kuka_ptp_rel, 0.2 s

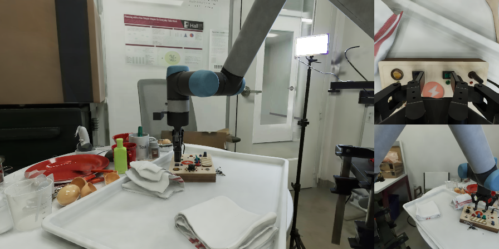R joints -209 -47 103 -147 -90 -52, 597 -179 59, 1 -1 -100, 38 -92 1, 43. Camera 270 493 296, 39 -90 -17, -92 -40 0

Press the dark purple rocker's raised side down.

PTP_REL {A1 -0.05, A2 -1.68, A3 0.99, A4 0.66, A5 0.00, A6 -0.05}
GRIP(42.3)
